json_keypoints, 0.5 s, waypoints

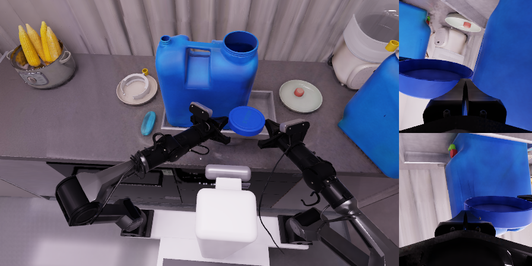R 267 -159 237, 87 43 -24, -41 90 13, 0. L 276 -16 233, 65 -72 -27, 67 70 -25, 0. Camera -155 43 857, 52 3 -85, 4 -100 -1
{"right": {"points": [162.4, -211.0, 266.2, 270.9, -168.1, 236.1, 262.6, -150.1, 238.8]}, "left": {"points": [198.9, 70.0, 265.0, 283.1, -8.9, 230.6, 269.7, -22.9, 235.7]}}

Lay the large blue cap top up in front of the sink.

{"right": {"points": [162.3, -213.2, 150.1, 270.5, -168.1, 122.4, 261.7, -150.2, 124.6]}, "left": {"points": [186.8, 46.4, 157.1, 277.7, -23.5, 120.5, 265.8, -38.8, 125.4]}}
